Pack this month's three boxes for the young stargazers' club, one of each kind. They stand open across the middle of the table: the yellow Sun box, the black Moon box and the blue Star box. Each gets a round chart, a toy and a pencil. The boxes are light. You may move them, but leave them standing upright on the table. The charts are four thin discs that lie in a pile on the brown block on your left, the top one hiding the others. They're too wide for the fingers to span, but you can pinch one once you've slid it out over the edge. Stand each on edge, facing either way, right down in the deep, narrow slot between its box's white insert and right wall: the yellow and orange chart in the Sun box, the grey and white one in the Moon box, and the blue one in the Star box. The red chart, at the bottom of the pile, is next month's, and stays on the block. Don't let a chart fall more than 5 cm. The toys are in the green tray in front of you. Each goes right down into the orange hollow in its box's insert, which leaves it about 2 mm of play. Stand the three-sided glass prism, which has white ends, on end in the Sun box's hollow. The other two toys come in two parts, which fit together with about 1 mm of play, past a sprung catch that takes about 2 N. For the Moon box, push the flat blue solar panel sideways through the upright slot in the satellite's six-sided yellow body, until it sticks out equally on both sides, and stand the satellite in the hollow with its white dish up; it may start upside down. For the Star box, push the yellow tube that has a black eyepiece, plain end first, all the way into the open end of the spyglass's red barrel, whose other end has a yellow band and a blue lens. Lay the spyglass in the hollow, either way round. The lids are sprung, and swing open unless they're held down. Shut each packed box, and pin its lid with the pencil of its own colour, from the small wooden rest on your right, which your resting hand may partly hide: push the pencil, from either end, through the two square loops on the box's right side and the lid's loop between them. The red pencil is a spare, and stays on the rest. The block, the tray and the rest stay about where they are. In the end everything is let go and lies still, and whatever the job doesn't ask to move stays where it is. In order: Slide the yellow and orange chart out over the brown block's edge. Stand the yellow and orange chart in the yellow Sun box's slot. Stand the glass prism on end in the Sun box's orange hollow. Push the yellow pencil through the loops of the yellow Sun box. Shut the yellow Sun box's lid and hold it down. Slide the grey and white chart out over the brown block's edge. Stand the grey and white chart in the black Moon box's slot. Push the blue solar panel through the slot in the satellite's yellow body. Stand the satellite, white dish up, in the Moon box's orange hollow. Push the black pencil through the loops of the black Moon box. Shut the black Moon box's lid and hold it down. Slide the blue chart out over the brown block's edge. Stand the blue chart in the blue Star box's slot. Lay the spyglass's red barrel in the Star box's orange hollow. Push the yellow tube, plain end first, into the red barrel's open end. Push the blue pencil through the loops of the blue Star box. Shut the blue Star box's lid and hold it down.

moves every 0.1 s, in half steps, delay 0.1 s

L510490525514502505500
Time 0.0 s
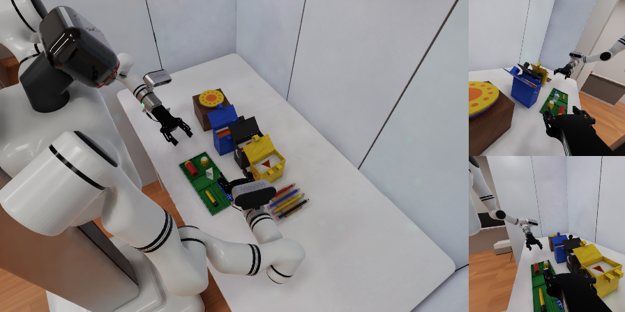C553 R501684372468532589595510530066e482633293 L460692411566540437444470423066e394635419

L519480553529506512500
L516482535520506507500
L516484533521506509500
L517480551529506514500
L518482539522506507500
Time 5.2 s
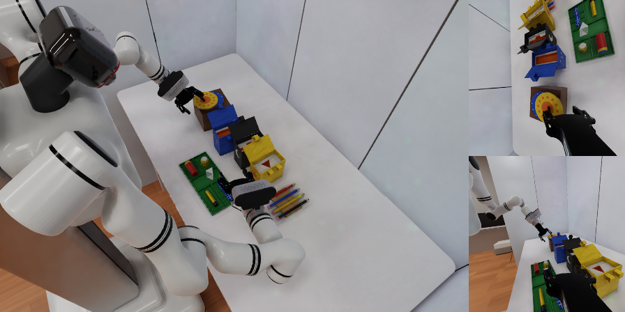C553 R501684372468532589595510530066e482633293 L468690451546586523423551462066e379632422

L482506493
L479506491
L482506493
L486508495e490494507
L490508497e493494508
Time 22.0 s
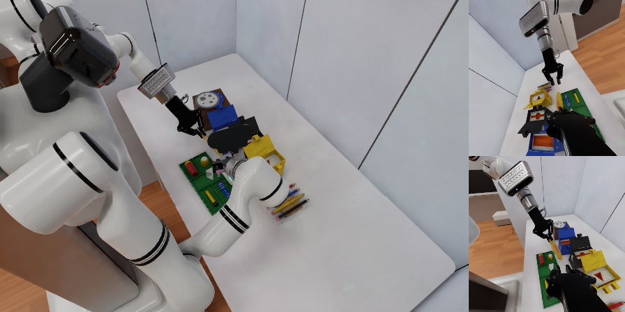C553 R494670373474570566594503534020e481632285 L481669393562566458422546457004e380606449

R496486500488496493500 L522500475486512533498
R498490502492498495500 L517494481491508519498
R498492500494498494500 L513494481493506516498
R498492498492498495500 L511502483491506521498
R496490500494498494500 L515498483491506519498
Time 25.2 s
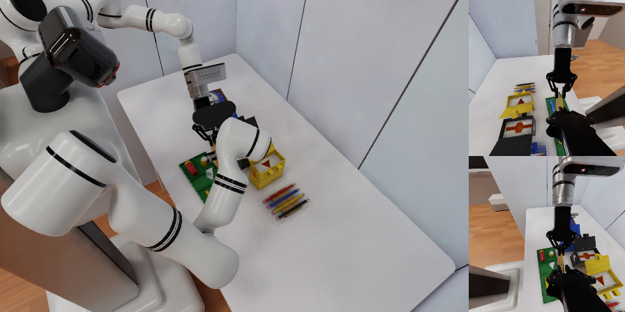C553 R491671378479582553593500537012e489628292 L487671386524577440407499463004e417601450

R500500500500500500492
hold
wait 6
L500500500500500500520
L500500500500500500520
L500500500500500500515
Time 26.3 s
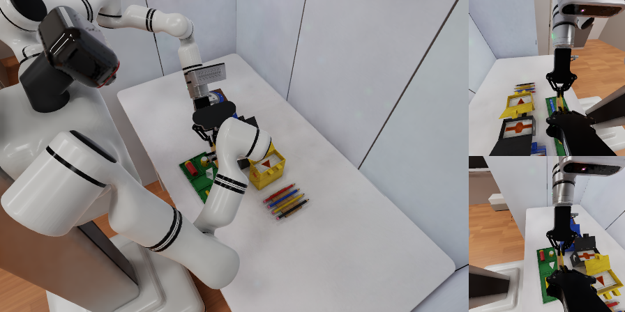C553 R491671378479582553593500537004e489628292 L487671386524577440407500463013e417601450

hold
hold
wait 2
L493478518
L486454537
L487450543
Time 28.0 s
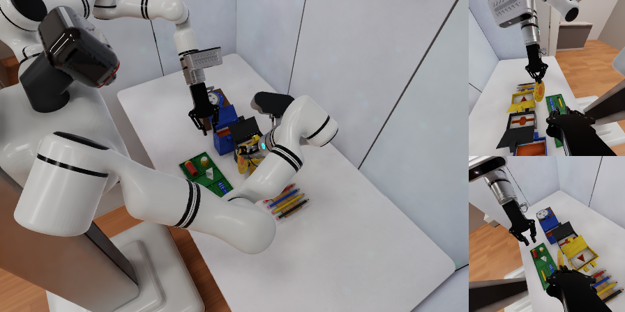C553 R513667374470585542595530507004e505613302 L485663392524577440407500463022e414596453

R540490506482532501497
R535492508482534497497
R525496511482534495497
R521496513482532493497
R517496513481530491497
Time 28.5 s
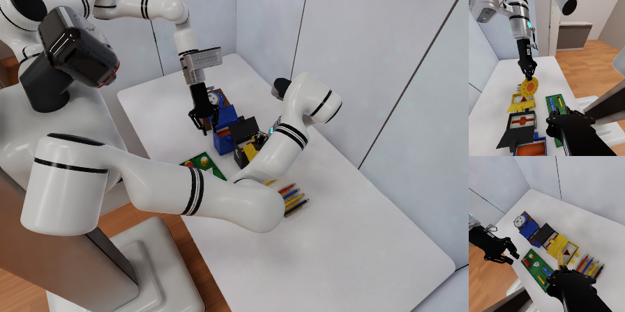C553 R522666376482592535591529470004e508608308 L485663392524577440407500463022e414596453

R517496513483532491497
R515496513483532491497
R515498513481532491497
R515496515482532493497
R517496513482532493497
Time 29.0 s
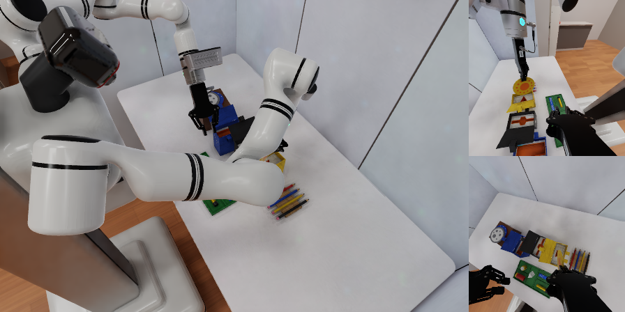C553 R527665378498597523578516440004e507604317 L485663392524577440407500463022e414596453

R517496513481532491497
R515496513483530491497
R507496510490516495497
R502504506494508498497
R502512502496506498497
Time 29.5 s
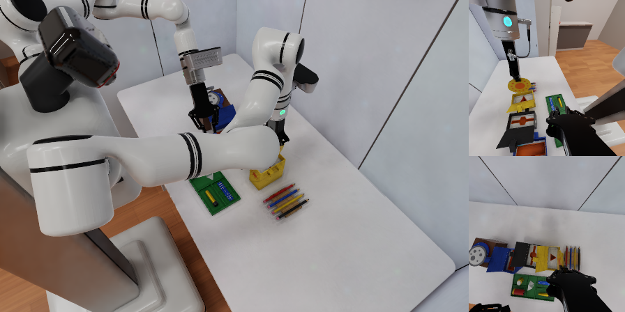C553 R531664381507599510562504422004e506599327 L485663392524577440407500463022e414596453

R502512502498506498497
R502512502498504498497
R502512502498504498497
R502512504498504498497
R502510502498504500497
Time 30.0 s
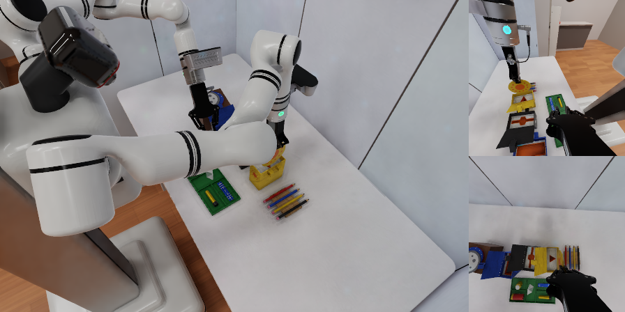C553 R531667381508599507558501419004e505599329 L485663392524577440407500463022e414596453

R500504502
hold
hold
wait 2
R500512502
R500522502
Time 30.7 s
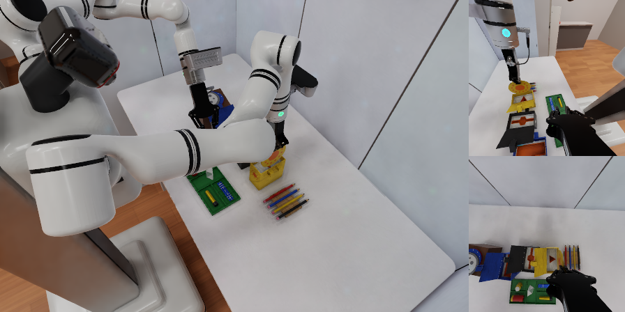C553 R532668381508599507557501418004e504599330 L485663392524577440407500463022e414596453

R502522496
R505520488
R505518490
R502520496
R500520498
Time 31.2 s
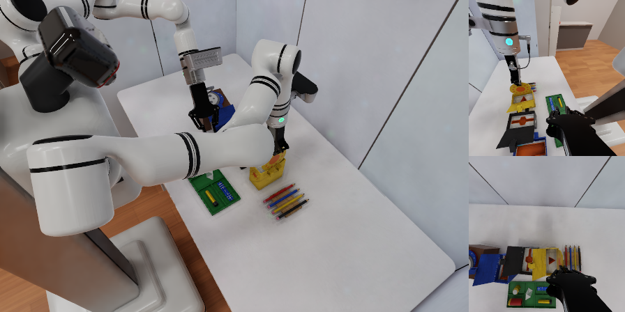C553 R532672381508599507557501418004e504601329 L485663392524577440407500463022e414596453

R500520496
R500528498
R498534500
R496540498
R498538498
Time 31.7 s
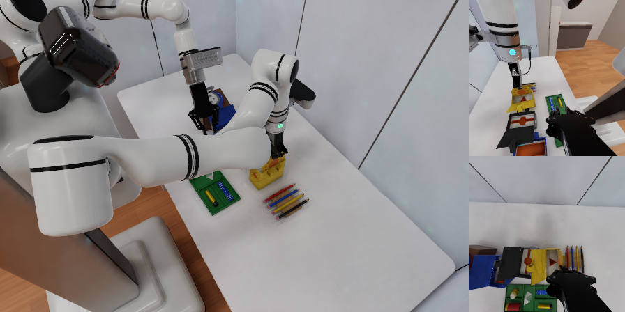C553 R532678381509599507557501418004e502603329 L485663392524577440407500463022e414596453

R498534498498498500497
R498520498
R498516498
R500516498
R500518498
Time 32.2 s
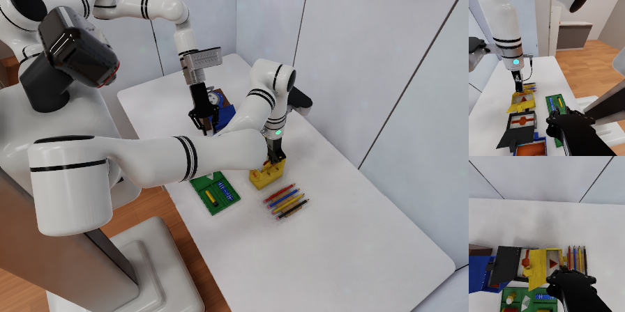C553 R532684381509599506557500418004e501605329 L485663392524577440407500463022e414596453

R500516498
R500514498
R500514498
R500514496
R500510496
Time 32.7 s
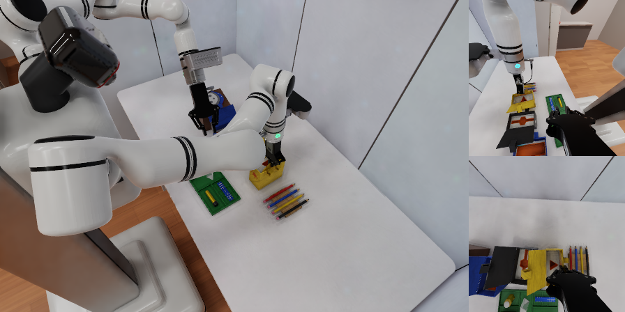C553 R532688381509599506557500418004e500606330 L485663392524577440407500463022e414596453

R500504498
hold
hold
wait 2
R500502500500500500514
R500500500500500500506
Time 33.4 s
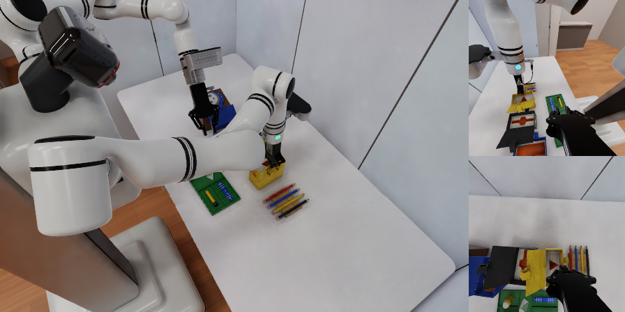C553 R532689381508599506557500418004e500606330 L485663392524577440407500463022e414596453

R500500498
hold
hold
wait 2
R496470498 L487506519502496500500
R492440498 L474510538502492500500
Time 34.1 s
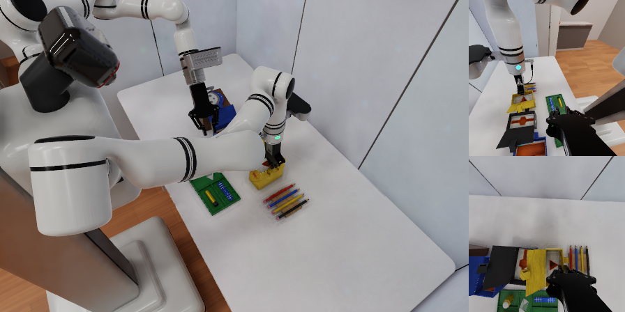C553 R532688381508599506557500418009e500606329 L485663392524577440407500463022e413596453

R494434500 L473514544502490502500
R470472496500492492524 L476512538502490502500
R445506491499484486524 L478510533502490502500
R423528485497480486517 L476510536502490502500
R453520489500490492500 L485506523502494500500
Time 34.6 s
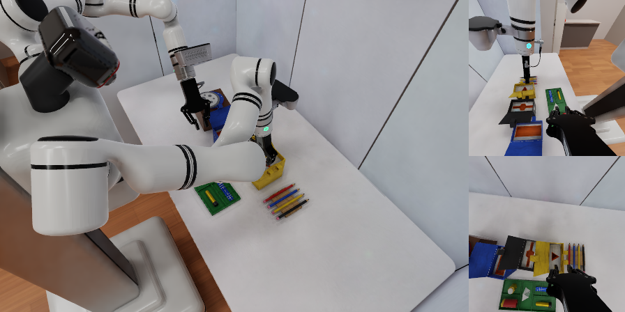C553 R524680379515599506563495423031e500610325 L478666401527578444410499456022e404595455

R453518493500488494500 L485506523502494500500
R447520489499486488500e487528479 L484508527502492500500
R425524489499480488500e485530479 L478512535502490502500
R429524490499474490500 L478510533502492502500
R430526494500470492500 L480508531502492500500
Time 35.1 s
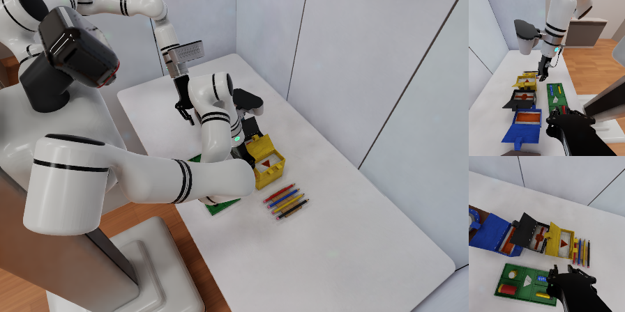C553 R510685377524597508573488433032e496618320 L473668408530579447413499450022e396595456

R448520497500478494500 L485506521e476508497
R452520503502476500500e505500488 L483506521500494500500
R450522509502468502500e515494485 L481508523500494502500
R451522511502464504500 L480510525502494502500
R457520513502464506500 L484508525502494502500
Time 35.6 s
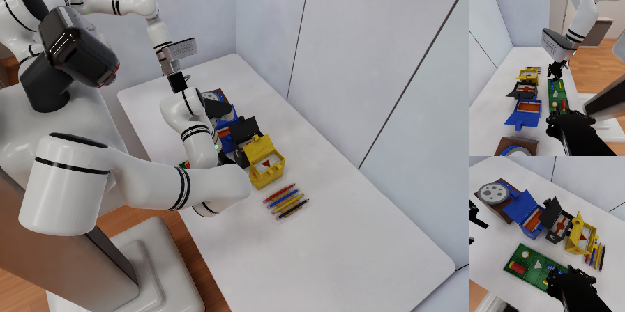C553 R496691378523596515588486454032e494621317 L469670414532580449416499446022e390595456

R463518514503464510500 L485506521502494502500
R467518516503466512500 L489504519
R485510509502482506500e520484495 L495504510
R486510505500484506500e520482497 L493504510500496500500
R485508511500478506500 L491504513
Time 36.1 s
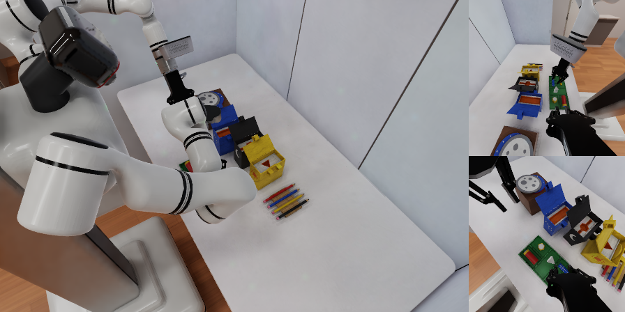C553 R488695380512597522598493480032e497620314 L466671418533581451418499443022e387594456

R483510513500478506500 L491504515500496500500
R490506507500488504500 L497502510
R492504504500492504500 L495504510500496500500
R490506507500490504500 L495504510
R490504507502490504500 L493504512502496502500
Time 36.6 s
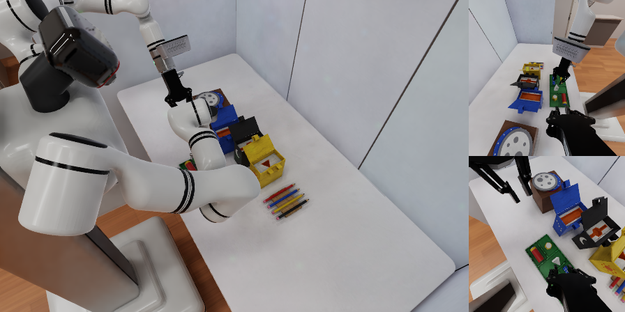C553 R484697382504597523600497494032e499618314 L464672420535580452419500441022e384594456

R492504506502490502500e510488501 L495502510
R492506504500490502500e510486503 L495502510
R492504506500490504500 L493504510500498500500
R494502506500492504500 L495504510
R498500504 L496502506
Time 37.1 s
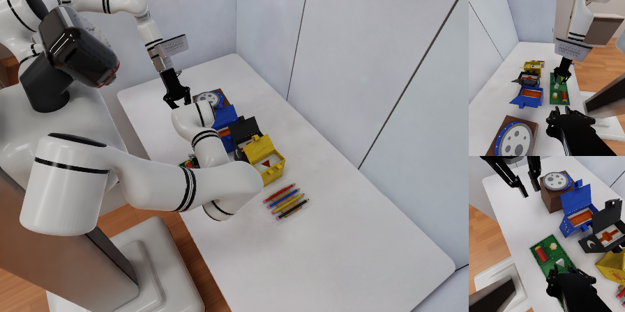C553 R482698383500597524600500503032e500617314 L463672423535581453420500440022e382594455

R500498504
hold
hold
R500506504502498500500
R500514504
R502520502
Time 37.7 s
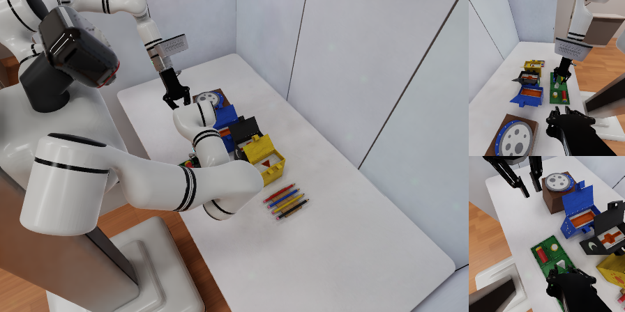C553 R482699384499597525600500505032e500617314 L462672423535581453420499440022e382594455

R498518502
R496514502
R496514502
R498514502
R496514502e500496508
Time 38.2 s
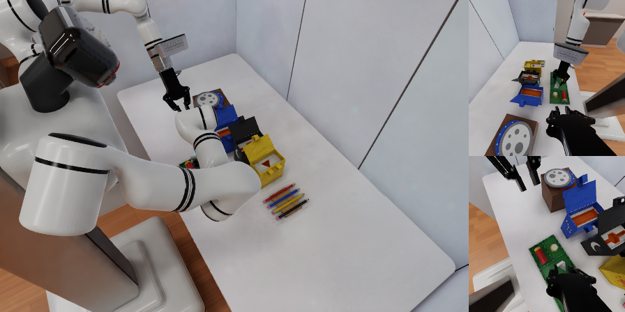C553 R482703385499597525600500505032e499618314 L462672423535581453420499440022e382594455

R496510502e504494508
R500504502500500500467
R502500500500500498467
R500500500500500500478
R500500500500500500480
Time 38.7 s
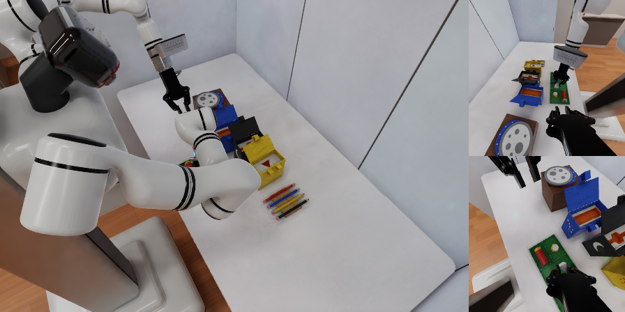C553 R482704385499597525600500505021e499617315 L462672423535581453420499440022e382594455

R500500500500500500479
R500500500500500500479
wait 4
R500476500 L527502488500494498479
R500450500 L557504478498492496479
R500452502 L554502473498496496489
R522458497494496500490 L549502477498496498500
